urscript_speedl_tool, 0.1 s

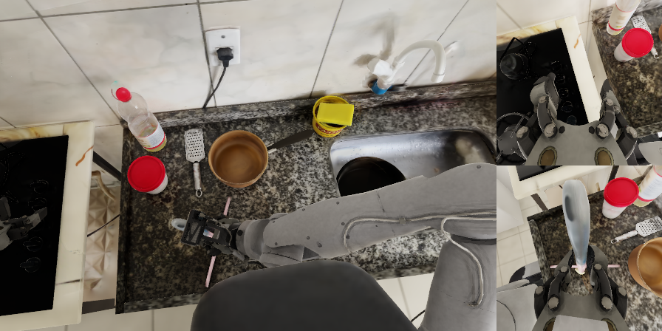R -119 743 116, -78 60 17, 24 2 97, 24. L -526 697 163, 10 65 76, 99 0 -14, 78. Camera 908, 0 93 37, 100 0 0

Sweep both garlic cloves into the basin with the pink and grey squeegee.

speedl(in_tool([-0.102, 0.048, -0.112, 0.32, -0.21, -0.23]), a=5) # right
rq_move(255) # right
speedl(in_tool([0.000, 0.000, 0.000, 0.00, 0.00, 0.00]), a=5) # left
rq_move(89) # left
